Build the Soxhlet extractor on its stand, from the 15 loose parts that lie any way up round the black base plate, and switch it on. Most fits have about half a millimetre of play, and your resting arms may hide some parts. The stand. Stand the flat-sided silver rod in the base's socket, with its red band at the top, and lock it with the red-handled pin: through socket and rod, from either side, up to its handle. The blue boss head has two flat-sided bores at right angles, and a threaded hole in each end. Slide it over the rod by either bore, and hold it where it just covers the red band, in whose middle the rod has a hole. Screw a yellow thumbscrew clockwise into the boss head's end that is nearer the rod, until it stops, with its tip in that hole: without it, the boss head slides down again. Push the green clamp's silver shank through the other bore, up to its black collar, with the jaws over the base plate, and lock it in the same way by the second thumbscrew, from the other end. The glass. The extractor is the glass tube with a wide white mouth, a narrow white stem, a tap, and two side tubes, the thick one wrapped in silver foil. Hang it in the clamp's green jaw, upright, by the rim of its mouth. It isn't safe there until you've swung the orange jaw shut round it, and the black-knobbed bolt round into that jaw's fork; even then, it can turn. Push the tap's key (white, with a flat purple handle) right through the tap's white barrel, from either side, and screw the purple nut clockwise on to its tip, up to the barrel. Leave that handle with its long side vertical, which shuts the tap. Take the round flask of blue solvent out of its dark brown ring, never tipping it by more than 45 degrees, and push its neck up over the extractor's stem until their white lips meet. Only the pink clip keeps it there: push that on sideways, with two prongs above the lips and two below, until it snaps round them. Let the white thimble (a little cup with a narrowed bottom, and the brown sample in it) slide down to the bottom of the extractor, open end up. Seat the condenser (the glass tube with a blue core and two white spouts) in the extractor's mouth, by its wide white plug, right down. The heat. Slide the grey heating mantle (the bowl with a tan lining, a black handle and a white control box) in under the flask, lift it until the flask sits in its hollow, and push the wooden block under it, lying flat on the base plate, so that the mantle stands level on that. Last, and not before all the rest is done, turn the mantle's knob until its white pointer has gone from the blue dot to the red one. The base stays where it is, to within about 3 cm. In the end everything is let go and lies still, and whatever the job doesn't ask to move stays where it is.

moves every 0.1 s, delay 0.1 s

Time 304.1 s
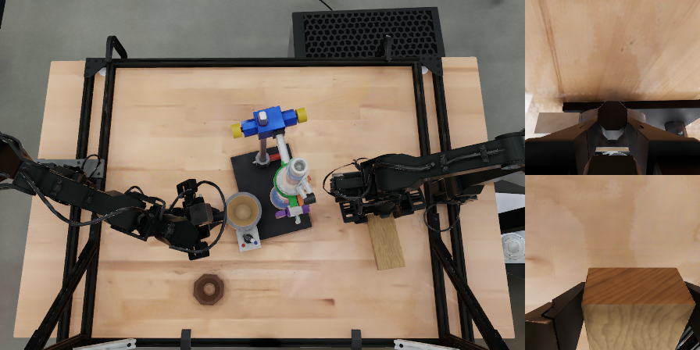C578 R570723273520592467598484515060 L472726274566574515477500597022

R493503513502510500490 L514502505500498497490
R493503512502509500490 L514502504500498496490
R492503512501509500490 L508501503
R491503512501509501490 L504499500
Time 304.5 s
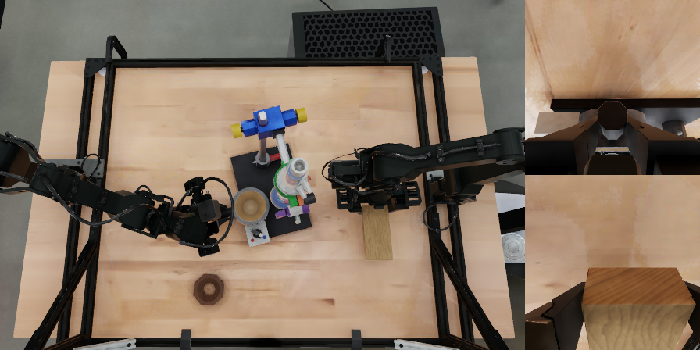C578 R567724278517593467599483502060 L477728276568571518474501597022

R491503512501509501490 L502498500
R491502511501508501490 L501498500
R492502512501508501490
R490502512502508501490
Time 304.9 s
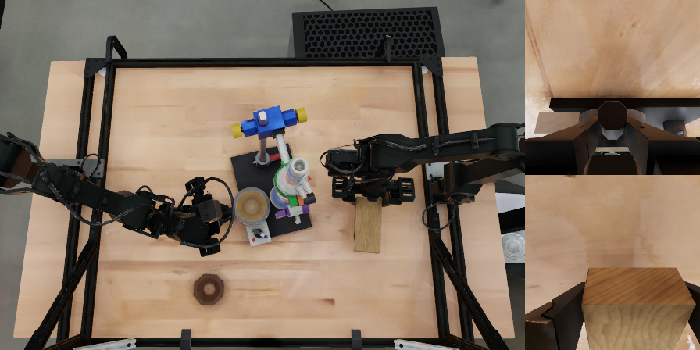C578 R564725282511594467598485490060 L477728275568571518474500597022

R490501512502508501490
R491501512501508501490
R491501512501507501490
R491502512501507501490
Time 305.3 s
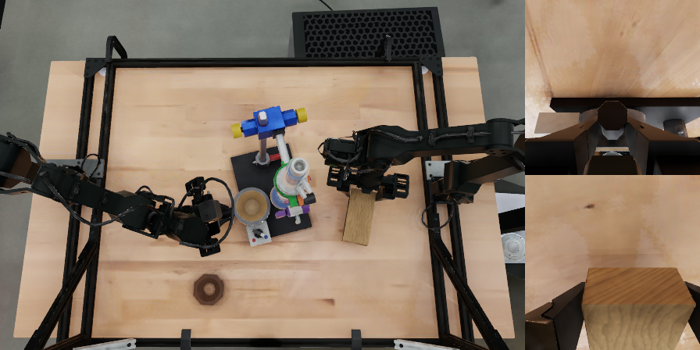C578 R561726286508594468597486480060 L477727275568571518474501597022

R491501512501507502490
R491501512501507502490
R491501513501507502490
R491501513501507501490
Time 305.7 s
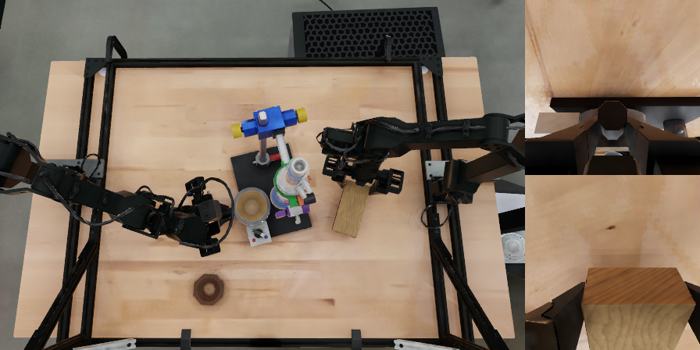C578 R557727291502595469595488470060 L477727275568571518474501597022

R491501513501507501490
R492501512501507501490
R492501512501507502490
R492500513502507502490
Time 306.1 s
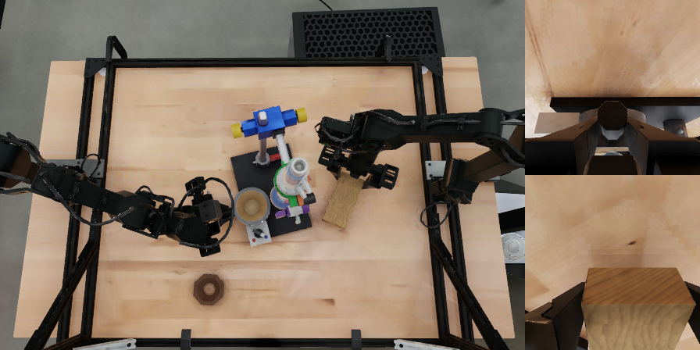C578 R554727296498595470591490461060 L477727275568571518474501597022

R492500514502507501490
R493501513501506501490
R493501513501506501490
R493501513501506502490
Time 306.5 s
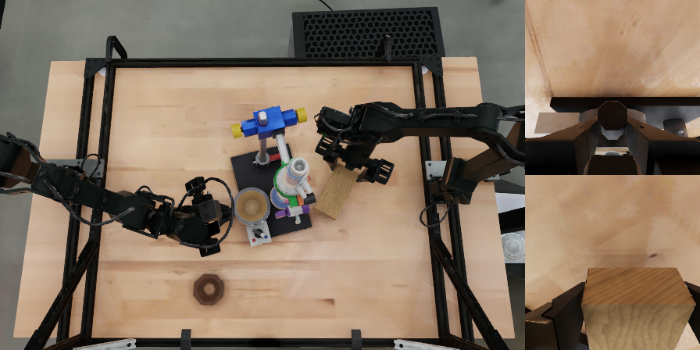C578 R551728301494596473588492453060 L477727275568571518474501597022

R492500513501507502490
R493500513501506502490
R495500508501504501490
R496501507501503501490
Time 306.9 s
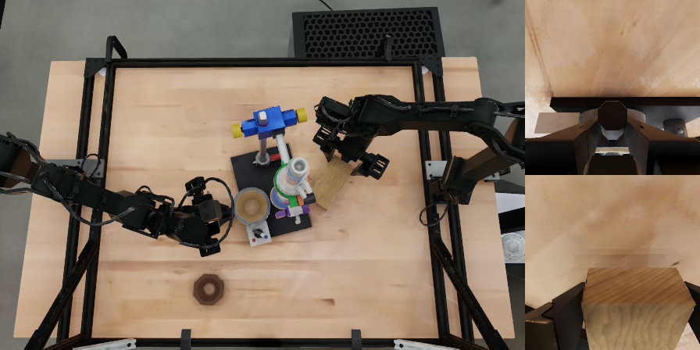C578 R549728306490596474584494446060 L477727275568571518474501597022

R495500508500504501490
R495500510501504501490
R496500508501504501490
R496500507501503501490
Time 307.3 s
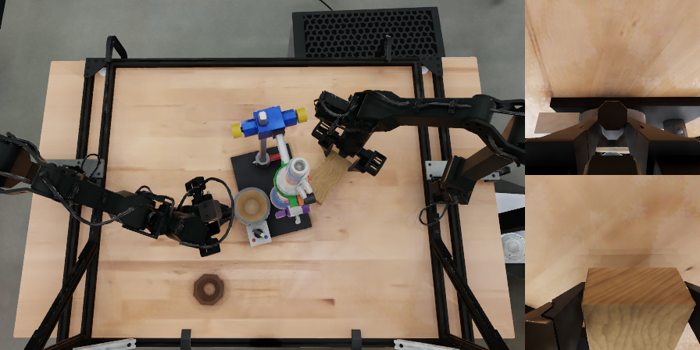C578 R547728309488596476581496442060 L477727275568571518474501597022

R496500507500503501490
R497500506500503501490
R496500505
R496500504501502500490
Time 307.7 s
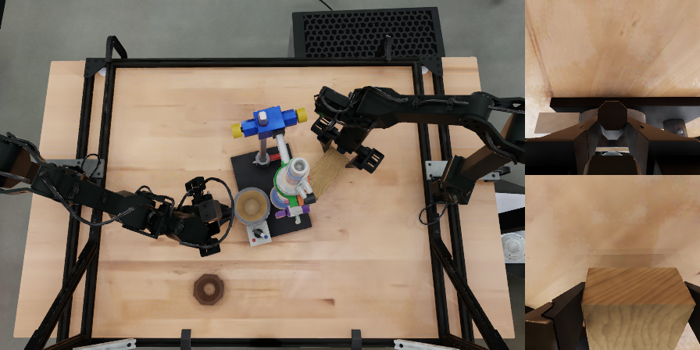C578 R546729311486596477579497438060 L477727275568571518474501597022

R497501504500503500490
R497501504
R497500505500502501490
R496499505501502501490
